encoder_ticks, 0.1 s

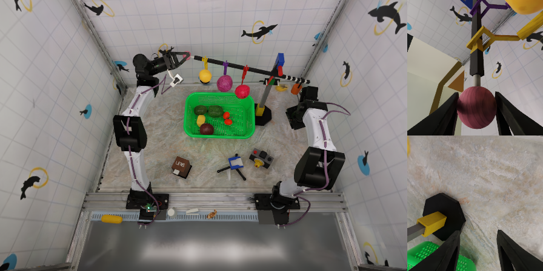R joints -14 87 74 -53 0 60, 347 -393 167, 41 -11 -91, -89 -29 -36, 37. L joints -7 122 110 44 68 110, 507 93 427, 23 -95 20, 77 5 -63, 35. Camera -177 1 945, 50 4 -87, 1 -100 -4
1891,3033,2892,1446,2046,2734,37,1968,3438,3301,2545,2817,3297,35

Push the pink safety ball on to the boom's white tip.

1891,3033,2892,1446,2046,2734,36,1964,3439,3301,2547,2814,3300,29
